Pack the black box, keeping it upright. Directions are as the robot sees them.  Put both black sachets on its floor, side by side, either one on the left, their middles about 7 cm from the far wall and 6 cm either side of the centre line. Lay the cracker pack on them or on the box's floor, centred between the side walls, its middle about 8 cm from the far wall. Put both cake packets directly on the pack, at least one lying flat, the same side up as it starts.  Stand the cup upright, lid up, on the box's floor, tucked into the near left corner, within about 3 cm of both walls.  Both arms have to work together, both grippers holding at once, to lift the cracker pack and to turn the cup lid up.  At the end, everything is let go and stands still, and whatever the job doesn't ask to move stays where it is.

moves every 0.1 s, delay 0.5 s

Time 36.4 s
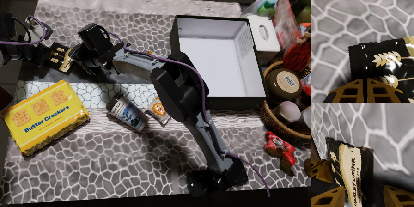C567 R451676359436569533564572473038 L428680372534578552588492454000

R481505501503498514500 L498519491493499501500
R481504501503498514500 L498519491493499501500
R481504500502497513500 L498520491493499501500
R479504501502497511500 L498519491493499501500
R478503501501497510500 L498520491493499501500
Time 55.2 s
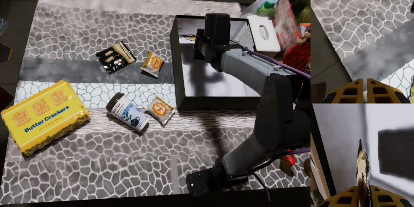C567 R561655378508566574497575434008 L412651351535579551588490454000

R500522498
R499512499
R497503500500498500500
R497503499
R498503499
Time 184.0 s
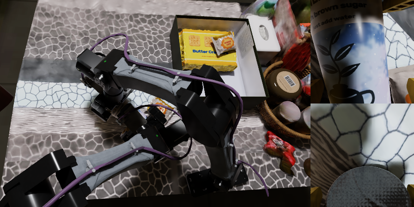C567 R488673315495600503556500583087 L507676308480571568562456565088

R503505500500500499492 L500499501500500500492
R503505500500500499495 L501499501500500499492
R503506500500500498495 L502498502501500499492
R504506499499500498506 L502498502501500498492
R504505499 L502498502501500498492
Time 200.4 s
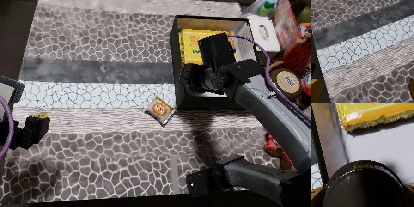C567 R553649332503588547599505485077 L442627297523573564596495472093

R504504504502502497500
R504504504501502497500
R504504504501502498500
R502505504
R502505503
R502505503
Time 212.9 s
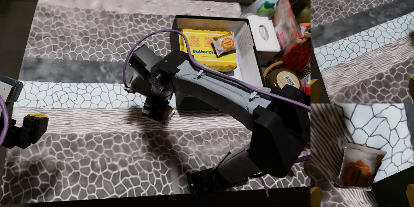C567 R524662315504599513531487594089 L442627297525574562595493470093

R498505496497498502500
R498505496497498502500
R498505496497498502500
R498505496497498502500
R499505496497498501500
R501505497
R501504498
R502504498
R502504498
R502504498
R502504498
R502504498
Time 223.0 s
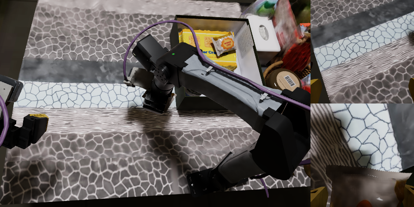C567 R522652318496599516527486595075 L442627297525574562595493470093

R515436501515491508500
R514436508518490508500
R514436512520490508500
R514438520521490506500
R514440527522490504500
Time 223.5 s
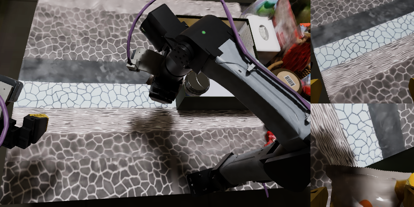C567 R523628317488597523523480595075 L442627297525574562595493470093

R513454535520491500500
R511468538517492497500
R508479542515492495500
R500489536511493496500
R501495540510493496500
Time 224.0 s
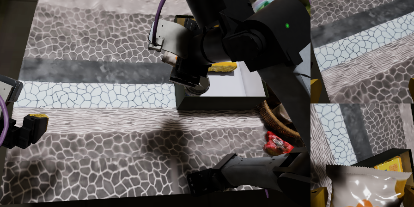C567 R529602320474585545519459589075 L442627297525574562595493470093

R503497544511493496500
R508498552512493495500
R503497544511494497500
R502505541507493495500
R503512541504492494500
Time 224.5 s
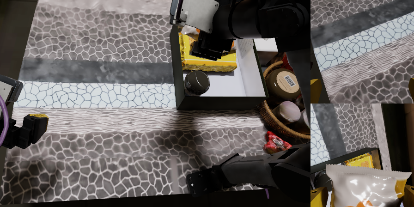C567 R537592331475578557511444582075 L442627297525574562595493470093

R508520545502492492500
R505515538502494495500
R503519533500493495500
R503523530497492495500
R506531532494492493500
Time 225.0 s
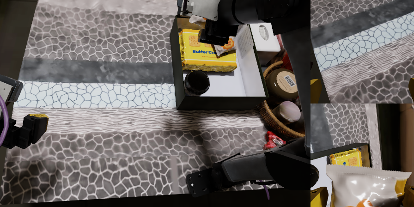C567 R543594342479577560505440580075 L442627297525574562595493470093

R505529528495493494500
R505534522492493494500
R506536518491492495500
R508543519488492494500
R506538516489494495500
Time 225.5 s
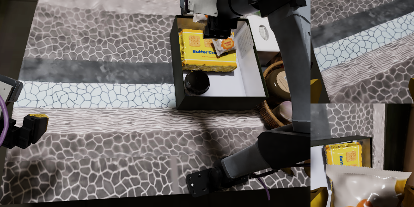C567 R548604353485583553494446584075 L442627297525574562595493470093

R505540515490493496500
R504540514491493497500
R506545517491492496500
R505544516491493497500
R504549516491493497500
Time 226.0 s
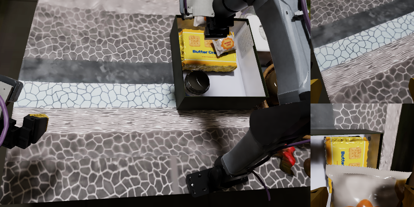C567 R552616360490591541485458589075 L442627297525574562595493470093

R504550516492493498500
R504554518491493498500
R503549516492494499500
R503551517492493499500
R503550517493493499500
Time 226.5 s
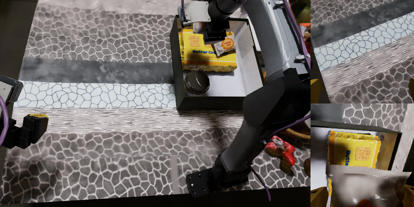C567 R555628364493595531478468592075 L442627297525574562595493470093

R504553517493493499500
R503555516491494500500
R502552514491494500500
R500538510494495501500
R499531506495496501500
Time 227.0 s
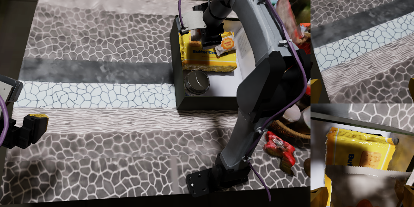C567 R557642369495597522471478593075 L442627297525574562595493470093

R499527503496498502500
R499529501496498501500
R499532498495498501500
R500532495494499501500
R500530494494499501500
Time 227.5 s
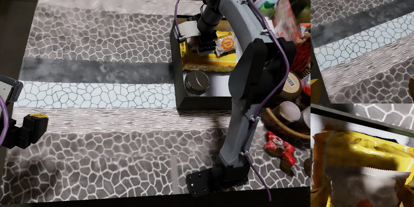C567 R559656373497599512467487593075 L442627297525574562595493470093

R499520495495498501500
R497510497497498501500
R497510497497498501500
R498510497497498501500
R498510497497498501500
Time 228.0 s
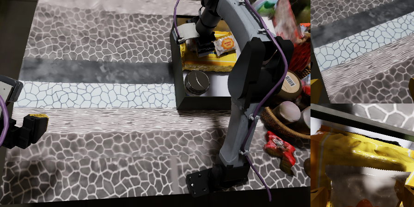C567 R559659373497599512466488593075 L442627297525574562595493470093

R498510497497498501500
R498510497497498501500
R498510497497498501500
R498510497497498501500
R498510497497499501500
R499509497
R499509497
R499509497
R499509497
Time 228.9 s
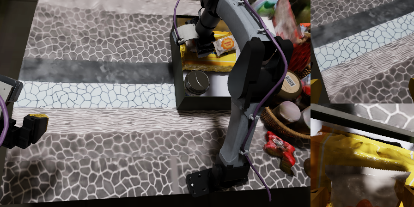C567 R559659373496599511465488593075 L442627297525574562595493470093

R499509497
R500509497
R500508498
R500506498
R500504498
R500503498
R500504498
R500504498
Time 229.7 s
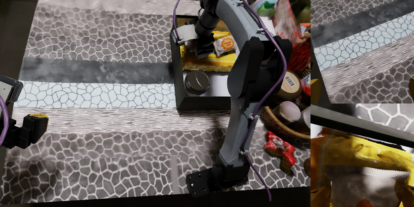C567 R558660372496599510465489593075 L442627297525574562595493470093

R500504498
R500504498
R500503498
R500503498
R500503499
R501503499
R501503499
R500503499499500500519
R500502499499500500519
R500502499499500500511
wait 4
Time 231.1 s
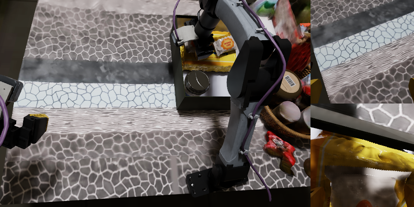C567 R558661372495599509465490593093 L442627297525574562595493470093

hold
R500491500504500500500
R500482500507500501500
R501466500513501502495
R502445503519501503495
R503424503521506504494
R504411506522511506494
R507408502520517507494
R507430501515515506494
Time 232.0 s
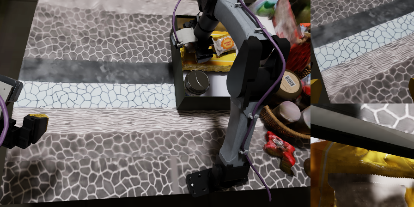C567 R558663371495600508465491593091 L442627297525574562595493470093

R509431495513518507494
R509435492514519509494
R509429493518521511494
R511420494522522513494
R511417495525522514494
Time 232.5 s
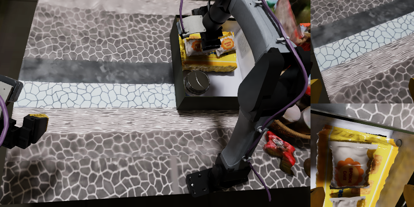C567 R559640371492596528474471592080 L442627297525574562595493470093

R513416493524522515494
R514414493525522516494
R519426487521522515494
R523436479516523515494
R525462473507522513494
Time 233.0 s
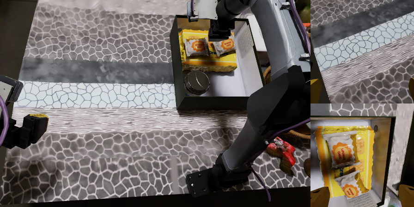C567 R561623367491590542497457590069 L442627297525574562595493470093

R524485468497521512494
R517497474495516509494
R513512479490514508494
R511521483488513507494
R509517488491511506494
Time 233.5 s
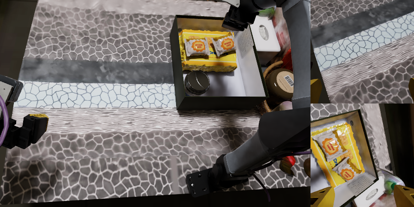C567 R567606362491582557523446581060 L442627297525574562595493470093

R509517491493513506494
R508516493496514506494
R508519496501516507494
R508520501506517507494
R508518505512518507494
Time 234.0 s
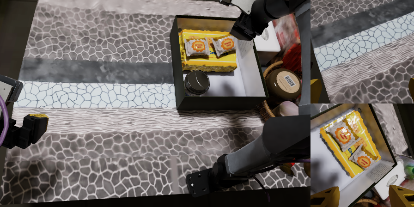C567 R573610354492588547542460582049 L442627297525574562595493470093

R508513509517518507494
R508512512519519508494
R507514515519520508494
R506506518518517506494
R505506519518516506494
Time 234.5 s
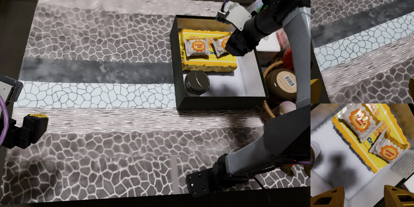C567 R575626349493594533556476580038 L442627297525574562595493470093

R506508520519517506494
R506510517518517506494
R506513518517518507494
R506512521517518506494
R507515522516518506494
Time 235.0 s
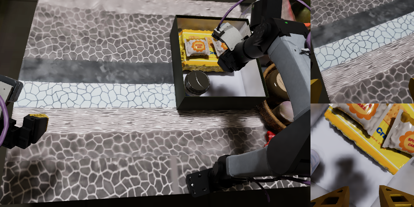C567 R575643346493593536571479567027 L442627297525574562595493470093

R506507522516515505494
R507511523514513504495
R506516522512512503495
R506520519510511503495
R506511518510509502495
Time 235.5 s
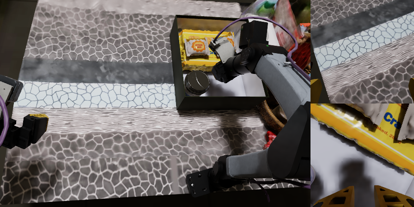C567 R575660344494591541584483551015 L442627297525574562595493470093

R506505520512507501500
R506501522512505500500
R506503520511504499500
R506499518510504499500
R505497517510504499500
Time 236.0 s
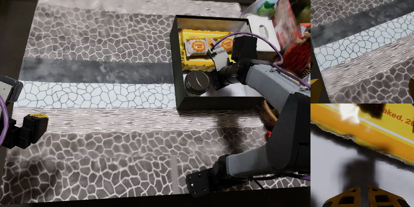C567 R575670345494591542590486542002 L442627297525574562595493470093

R505495517510504499500
R505495516509503499500
R504488516509503499500
R503480518511503499500
R504479518511503499500
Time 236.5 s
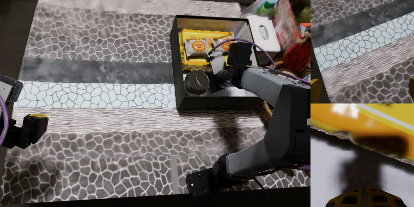C567 R575676346494590544591486540000 L442627297525574562595493470093

R504479518511502499500
R504479518511503499500
R504479518511502499500
R504479518511502499500
R504479518511502499500
R503479518511502499500
R503479518511502499500
R503480517510502499500
R503481515509502499500
R503481515509502499500
R503481515509502499500
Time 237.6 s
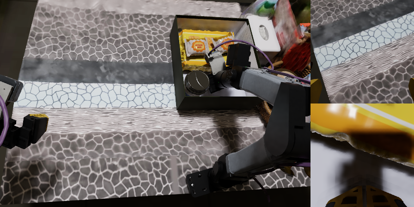C567 R575678347494589545591486539000 L442627297525574562595493470093

R503481515509502499500
R503481515509502499500
R503481515509502499500
R503483514508502499500
R503487511506502499500
R503492507504502499500
R503495505
R502495505
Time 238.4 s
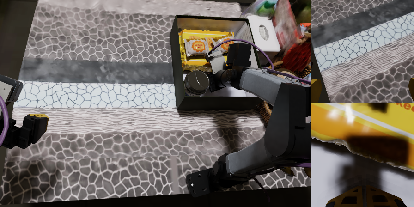C567 R576676348494587548591485538000 L442627297525574562595493470093

R502496504
R502496504
R502496504
R502496504
R502496503
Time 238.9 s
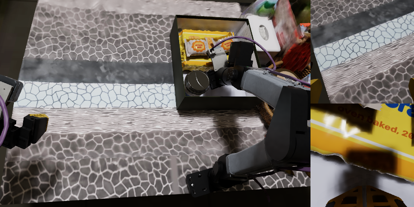C567 R576674350495585552591483537000 L442627297525574562595493470093

R502496503
R502496503
R502497503
R502497503
R502497503
R502497503
R502498503
R502498503
R502498502
R502498502
R502498502
R502498502
R502498502
R502498502
R502499501
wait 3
R500502505
R499503510499499500500
R498503514
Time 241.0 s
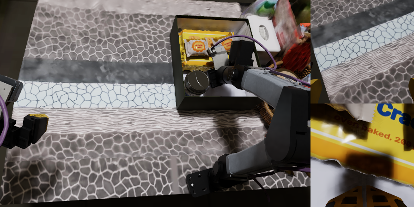C567 R576673351495585553592482536000 L442627297525574562595493470093

R497508514496499500500
R496515508494499500500
R497517505493500500500
R496518502493499500500
R495518502492499500500
R495517502493499500500
R495516504494499500500
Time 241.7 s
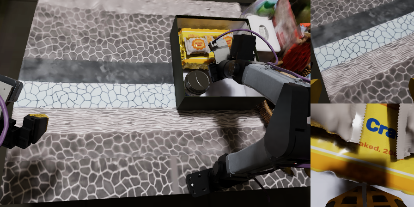C567 R577670356496582556592480535000 L442627297525574562595493470093

R495515502496499500500
R495515502496499500500
R495512496497499500500
R496509491
R497502482
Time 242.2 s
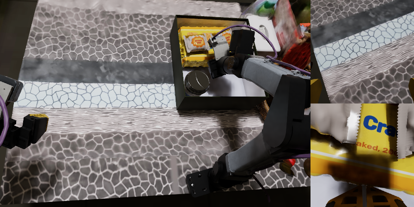C567 R577671359497584554592481535000 L442627297525574562595493470093

R498495474
R498479474498499500500
R499469478498499500500
R500461481496499500500
R500455485495499500500
R502451484494499501500
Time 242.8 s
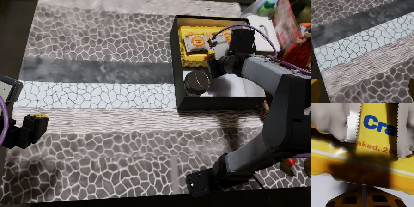C567 R577669358497583555592481535000 L442627297525574562595493470093

R504453478492499501500
R507456472490499501540
R507458469489498501540
R506460469488497501540
R505463469488497502540
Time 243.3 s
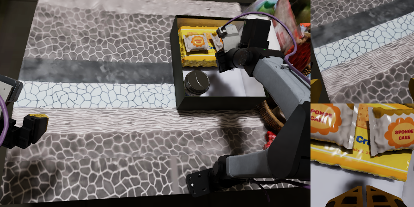C567 R577647357497579562592478533000 L442627297525574562595493470093

R501478473487496503540
R498493476486496503526
R494510482487495503510
R492520488488495503500
R493523491489495503500
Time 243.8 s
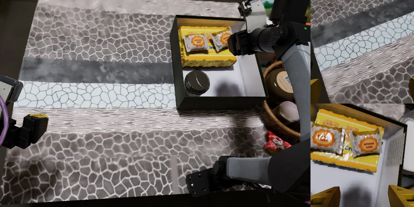C567 R581624354500578563592476530058 L442627297525574562595493470093

R493521494490496503500
R493521494491496504500
R493520495491496504500
R493520495491496504500
R494520495491496504500
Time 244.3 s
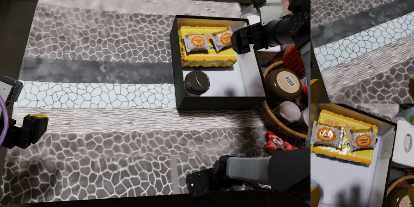C567 R583615349501580560592476531093 L442627297525574562595493470093

R494520496492496503500
R494520496492496503500
R494520496492496503500
R494520496492496503500
R494520496492496503500
R494520496492496503500
R494519496492497503500
R496516495493498503500
R497510496495499502500
R498506496497499501500
R499505497
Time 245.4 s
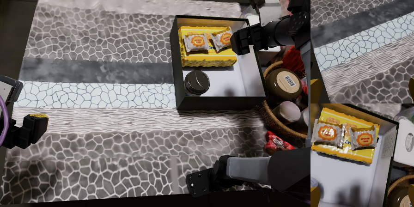C567 R582617349499581558592477533093 L442627297525574562595493470093

R499505498
R499505498
R499505498
R499505498
R499505498
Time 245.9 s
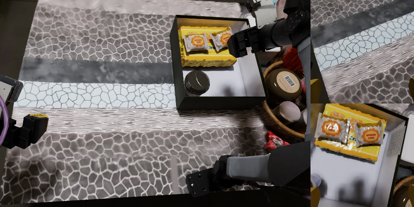C567 R582619348497584555591480535093 L442627297525574562595493470093

R499504498
R499504498
R500503499
R500502499
hold
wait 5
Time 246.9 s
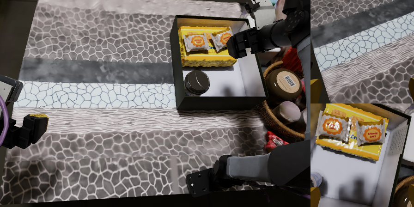C567 R581620348497584553591481536093 L442627297525574562595493470093

hold
hold
hold
hold
hold
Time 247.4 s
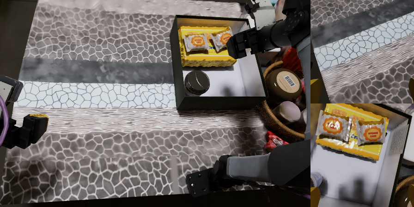C567 R581620348496585553591481536093 L442627297525574562595493470093

hold
hold
hold
hold
hold
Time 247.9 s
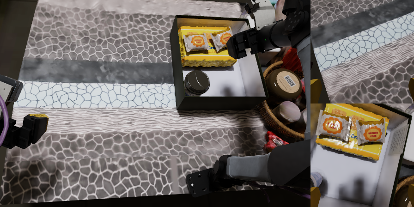C567 R581620348496585553591481536093 L442627297525574562595493470093

done
